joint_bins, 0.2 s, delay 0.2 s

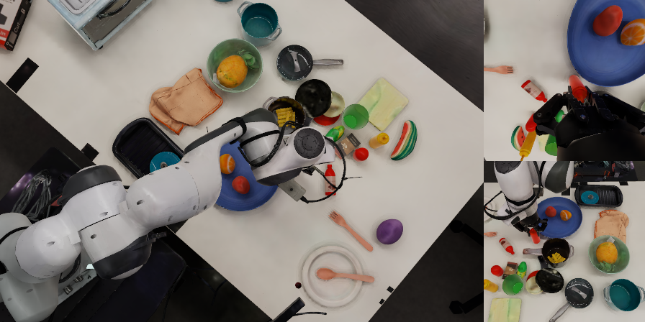R joints -25 40 0 -89 2 130 -27, 636 -304 77, 1 1 -100, 0 100 1, 35. Camera 415 -299 1410, 9 8 -99, 66 -75 0

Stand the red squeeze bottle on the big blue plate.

128 117 128 130 128 115 128 1
